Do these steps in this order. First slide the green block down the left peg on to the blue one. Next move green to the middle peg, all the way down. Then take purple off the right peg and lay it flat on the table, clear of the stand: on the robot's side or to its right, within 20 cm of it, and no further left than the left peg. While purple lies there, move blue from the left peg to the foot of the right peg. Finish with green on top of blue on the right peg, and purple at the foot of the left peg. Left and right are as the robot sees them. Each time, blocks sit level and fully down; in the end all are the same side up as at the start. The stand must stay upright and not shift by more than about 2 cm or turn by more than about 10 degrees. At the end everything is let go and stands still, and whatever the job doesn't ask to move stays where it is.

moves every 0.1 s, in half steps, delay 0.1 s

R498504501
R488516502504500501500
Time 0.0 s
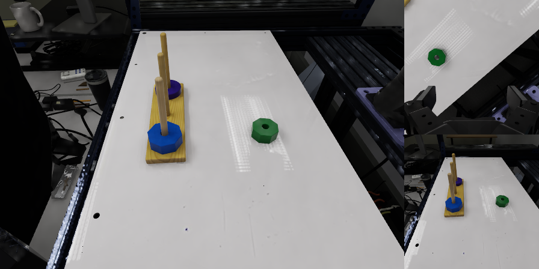C546 R556528371499600500563500577085

R475534503510502498500
R460558502516504498500
R446582498523506500500
R435604492530508502500
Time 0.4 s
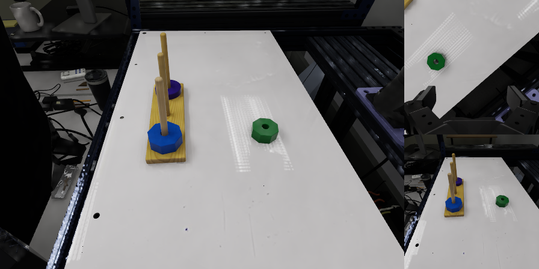C546 R553531371499600504564498577085

R427624482536508504500
R423640471539510509500
R425652457542510515500
R432658442544512520500
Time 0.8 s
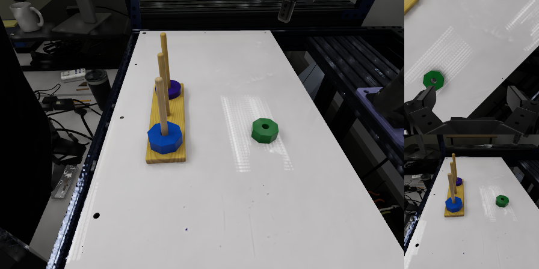C546 R544544370497598518567488574085

R444660429544512527500
R459658417544512533500
R476652411542512538500
R494640408537510544500
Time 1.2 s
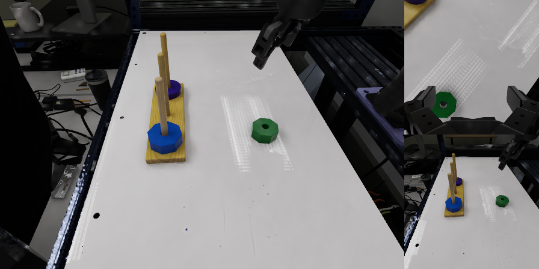C546 R535563362489593536572482568085

R511626409532510548500
R526610414528508547500
R538594422523506547500
R544578433518504544500
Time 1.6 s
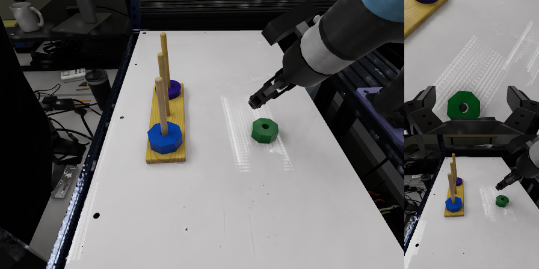C546 R535578351474583550577487562085

R545562443514502539500
R542548457510502533500
R534534471506502523500
R525522482504502516500
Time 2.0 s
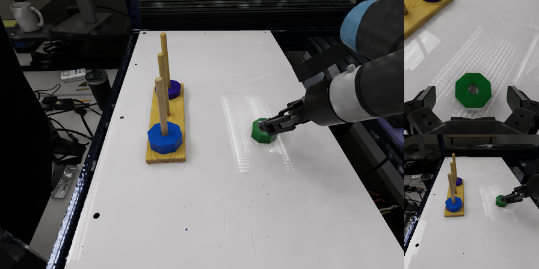C546 R539586343461574555579497561085

R518514491503500508500
R511508496
R508506499
R507506502
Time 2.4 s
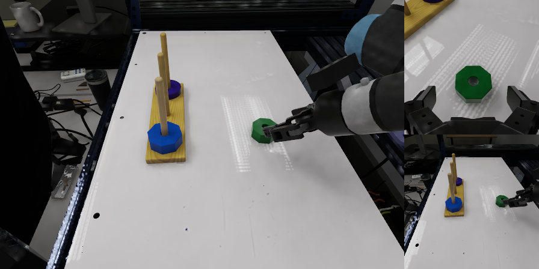C546 R541588342457571556580500560085

R505504502
R505504502
R503504501
R503502501
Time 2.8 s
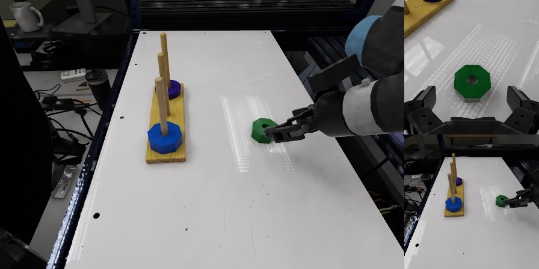C546 R542588342457571556580500561085

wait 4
R494508507
R490516512
R485526518
R483532523
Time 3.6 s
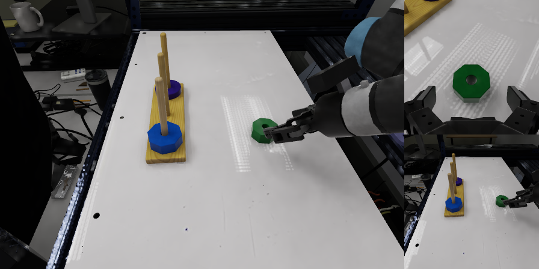C546 R542589342457571556580500561085

R480534527
R480536527
R481536528
R481538528
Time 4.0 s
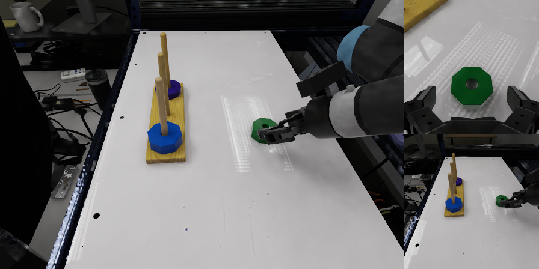C546 R539593345457571556580500561085

R483532523
R485530523
R484528521
R487522517
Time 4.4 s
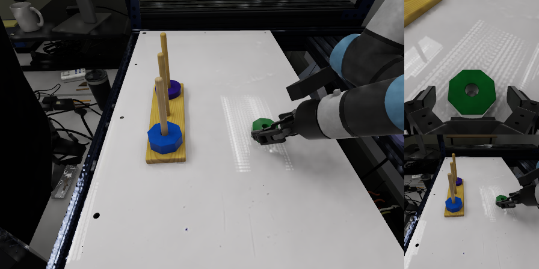C546 R537596348457571556580500561085

R490516514
R495510508
R498506505
R499504503500498500460
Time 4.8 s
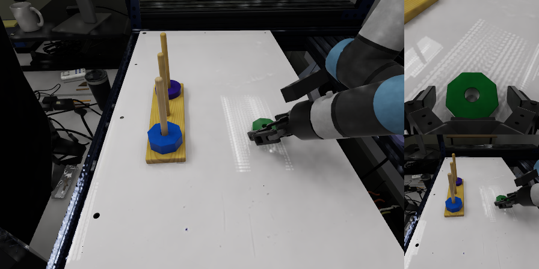C546 R536599350457571556580500561085

R499502503500498500460
R499502503500498500460
hold
R500500500500500500460
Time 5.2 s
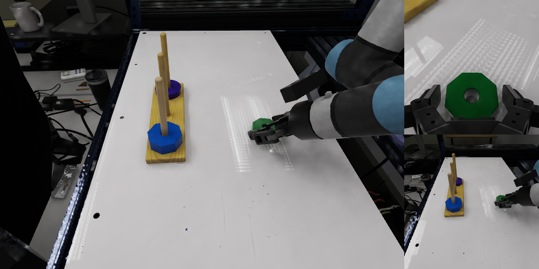C546 R536599350457571556579500561066

R500500500500500500460
R502500499500500500460
R502500499500500500460
R502500499500500500460
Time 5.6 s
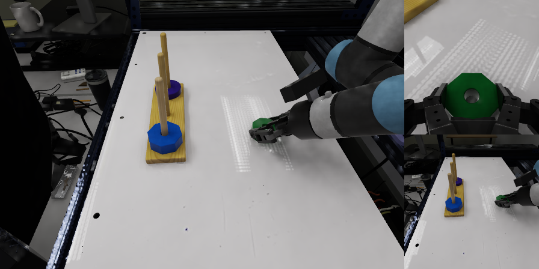C546 R536599350457571556579500561055

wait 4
R500492500
R500484500
R495464498500492500490
R490446497500482500490
R485432495500472500490
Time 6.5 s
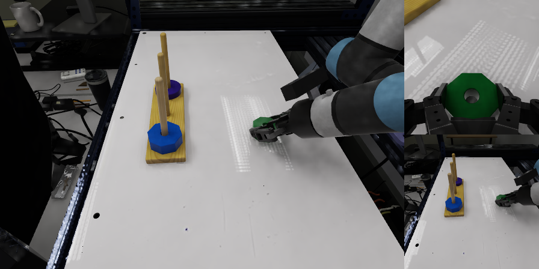C546 R536598350456571556578500562055

R483424495501466502490
R476420494501464502490
R471420491499462503490
R464420490499462503490
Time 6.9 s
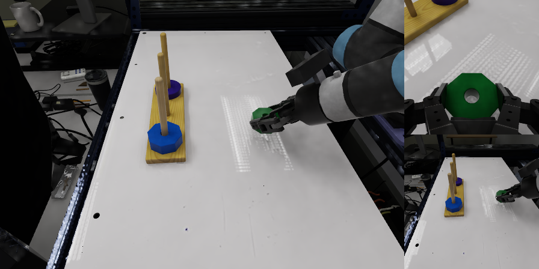C546 R534591349451571551571500570055

R462420488501460502490
R457422488501460502490
R453424487501460502490
R450426486501460502490
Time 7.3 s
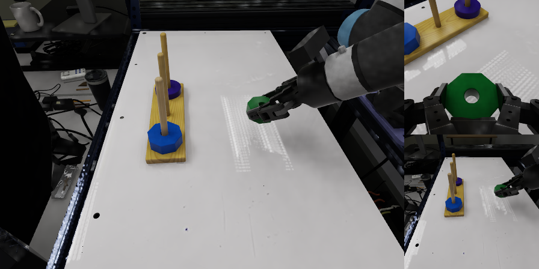C546 R530582348443571542559500581055

R446426486501460502490
R443428485499460503490
R441428485499462503490
R439430484499462503490
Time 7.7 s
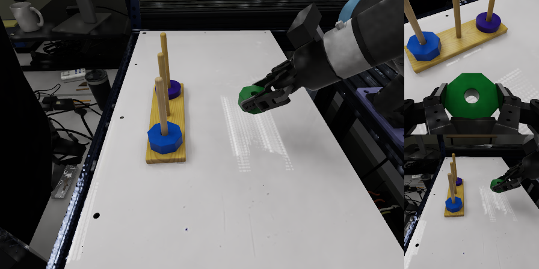C546 R524573346437571530543500590055

R439432484501462502490
R437434485501460502490
R436434483501460502490
R434436484501460502490
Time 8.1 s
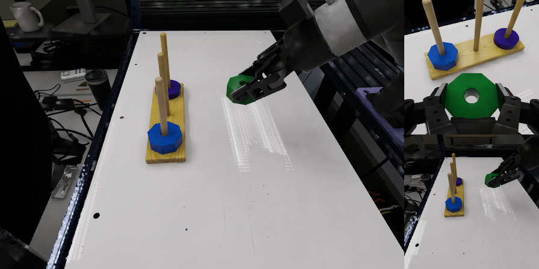C546 R518567345433571521530500595055

R434436484501460502490
R434436484501460502490
R432438484501460502490
R432438484501462502490
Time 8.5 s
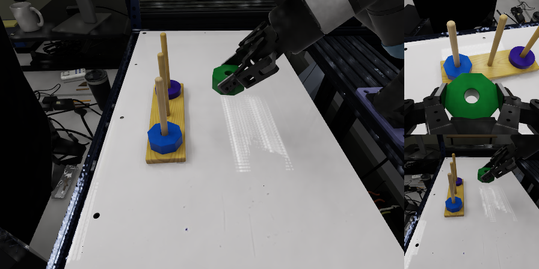C546 R510560343430571509513500599055

R432438482501462502490
R448450487499470503490
R465464492499480503490
R479476495499488503490
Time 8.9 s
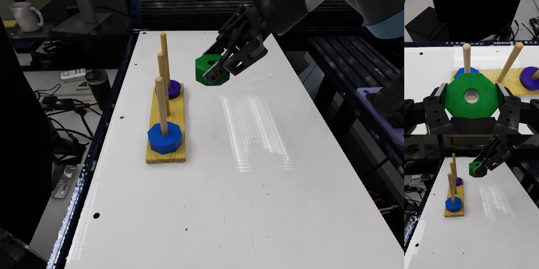C546 R502554340430571497496500600055

R489484498501494502490
R494486500
R494488500
R496490501
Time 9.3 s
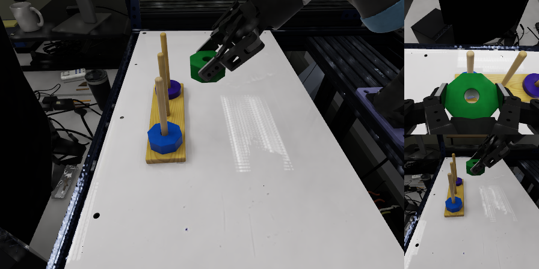C546 R501552340430571494492500600055

R498494501
hold
hold
hold
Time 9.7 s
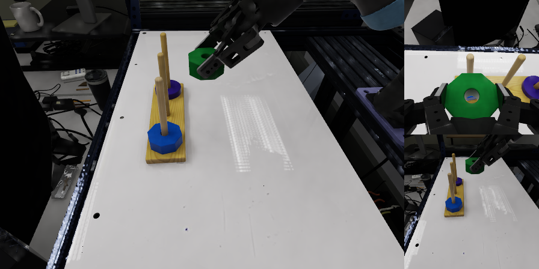C546 R500551340429571494492500600055

hold
R473498497
R418494492
R363494486
R349498483
R377502485
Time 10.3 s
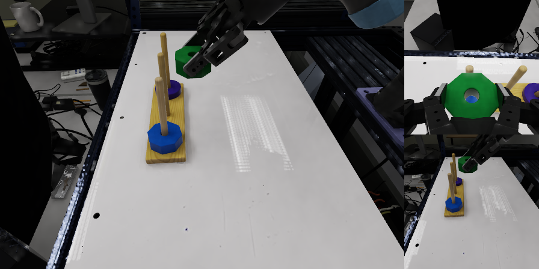C546 R492550339429570495492500600055

R419506489
R457506492
R479506495
R490506497
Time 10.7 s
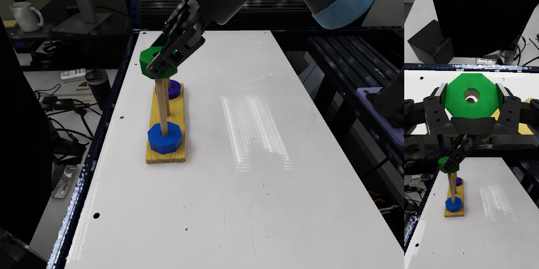C546 R480550338429570495492500600055

R497506497
R499506496
R501504497
hold
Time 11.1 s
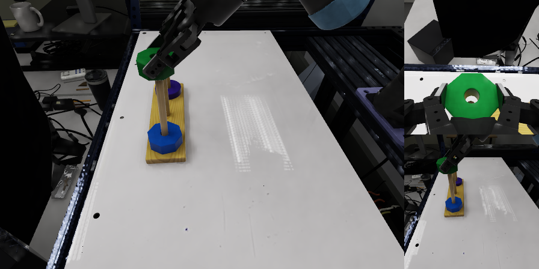C546 R479550338429571495492500600055

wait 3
R501506502
R501512502
R501520502
R501526502
R501536502
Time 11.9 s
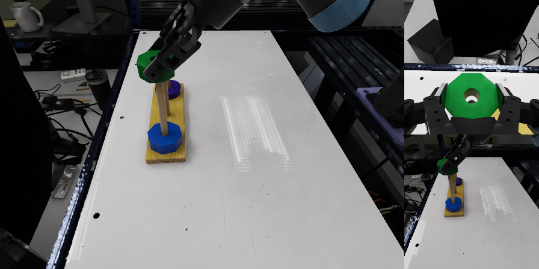C546 R480551338429571494492500600055

R501542502
R501546502
R501550502
R501552502
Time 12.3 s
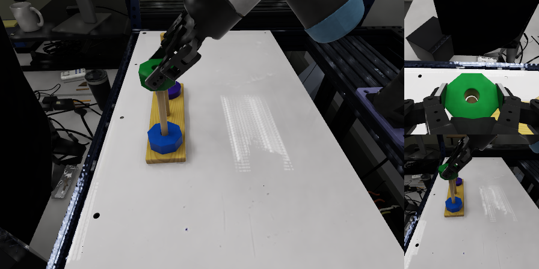C546 R480556338429571494492500600055

R501552502
R500552500
R500552500
R500544500
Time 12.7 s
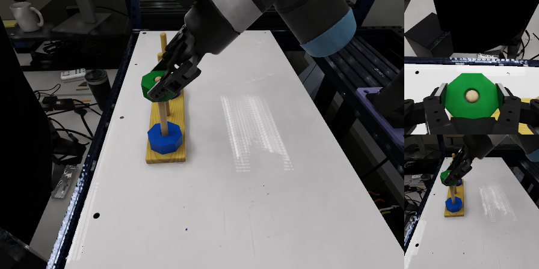C546 R479561338429571494492500600055

R500544500
R500544500
R500548500
R500550500
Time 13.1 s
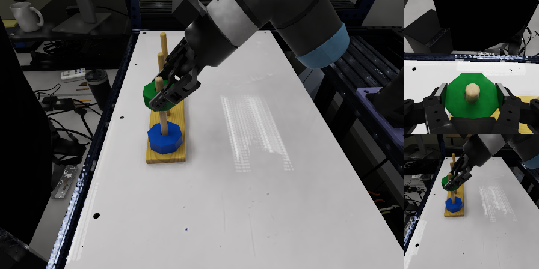C546 R479567338429571494492500600055

R500552500
R500550500
R500548500
R501544502
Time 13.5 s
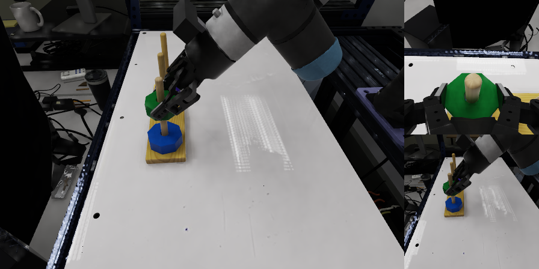C546 R479572338429571494492500600055

R501542502
R501534502
R500532500
R500528500
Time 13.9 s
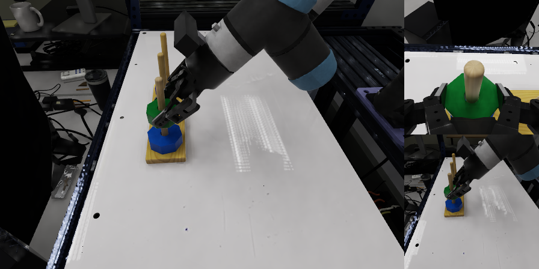C546 R479577338429571494492500600055

R500528500
R503526501
R503524501
R503522501
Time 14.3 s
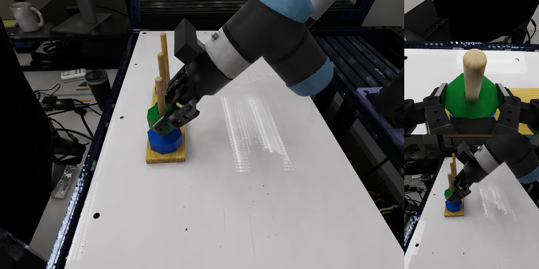C546 R479580338429571494492500600055

R502520499
R500518500
R500518500
R500516500
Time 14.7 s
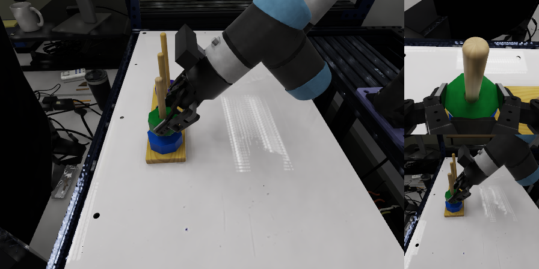C546 R479582338429571494492500600055

R503514501
R503514501
R503512501
R503512501
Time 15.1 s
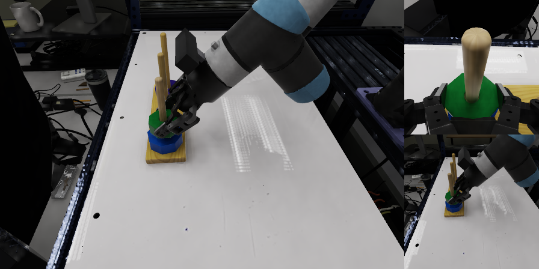C546 R479584338429571494492500600055

R500512500
R500510500
R500510500
R500508500
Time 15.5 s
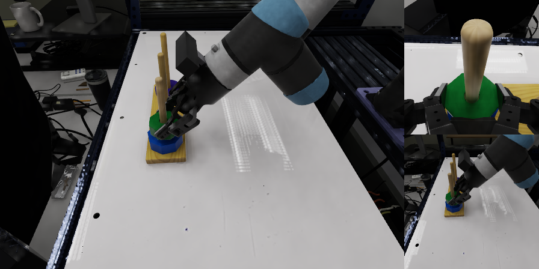C546 R479585338429571494492500600055

R500508500
R500508500
R500508500
R501508502
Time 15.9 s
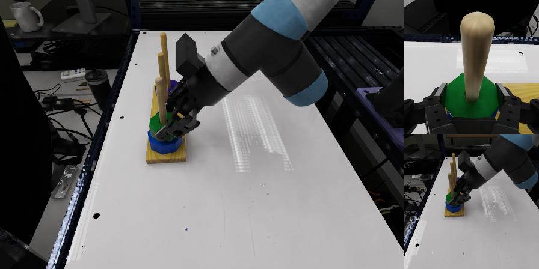C546 R479586338430571494492500600055

R501508502
R501506502
R501506502498500501515
R503504501500500500515
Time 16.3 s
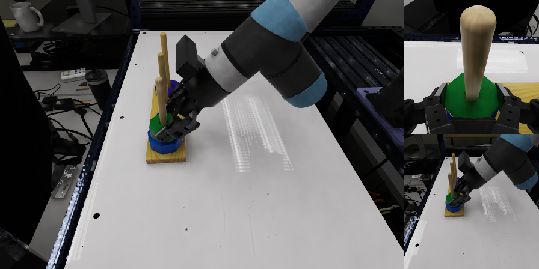C546 R479587338429571494492500600055

R503504501500500500515
R503502501500500500515
R501502502500500500515
hold
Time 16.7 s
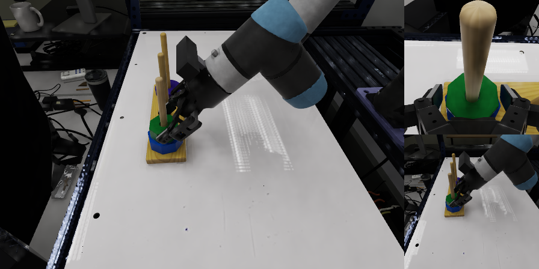C546 R479587338429571494492500600070

hold
hold
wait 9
R499498498500500500460
R499498498500500500460
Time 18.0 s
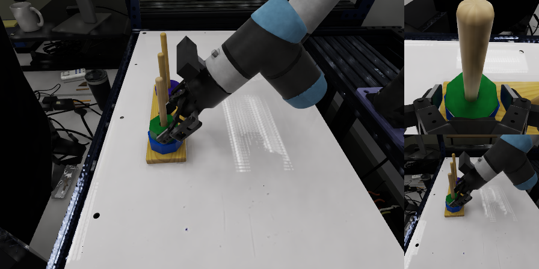C546 R479587338429571494492500600070

R499498498500500500460
hold
R499498498501500502460
R500498500501500502460
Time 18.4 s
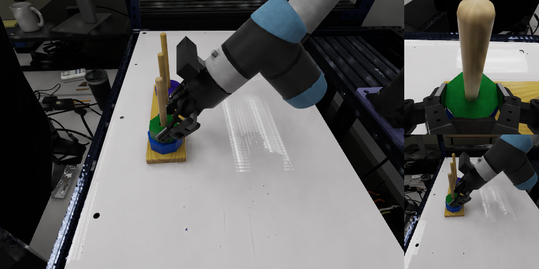C546 R479587338430571494492500600055

R500498500501500502460
R500498500500500500460
hold
hold
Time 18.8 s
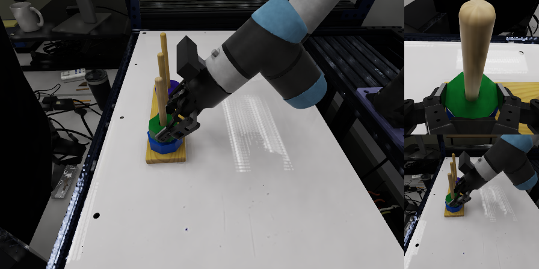C546 R479587338429570494492500600055

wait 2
R500490500
R500478500
R502454499
R503432501
R503408501
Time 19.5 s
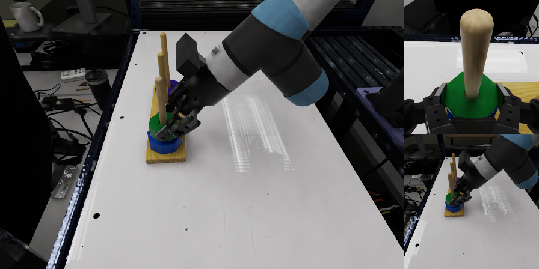C546 R479586338430571494492500600055

R503390501
R503378501
R503372501
R503370501
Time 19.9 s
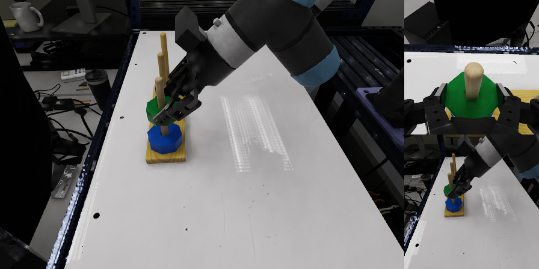C546 R480575338430571494492500600055

R501370502
R501380502
R501390502
R501420502
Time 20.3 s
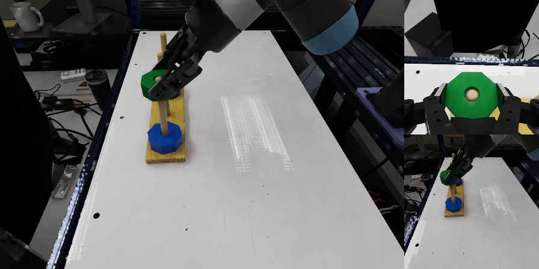C546 R480558338430571494492500600055

R499446503
R499468503
R498482501
R498490501
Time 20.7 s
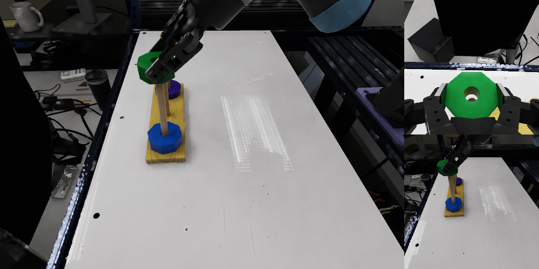C546 R480551338430571494492500600055

R496494501
R499496503
R499498503
hold
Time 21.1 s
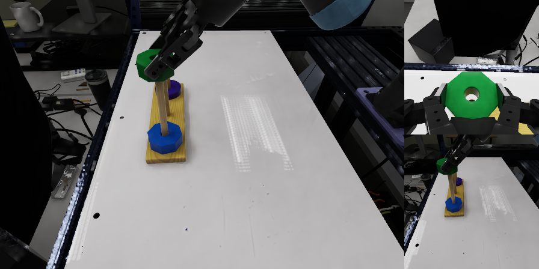C546 R480550338430571494492500600055

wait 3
R495500527
R489502591
R487500652
R489502668
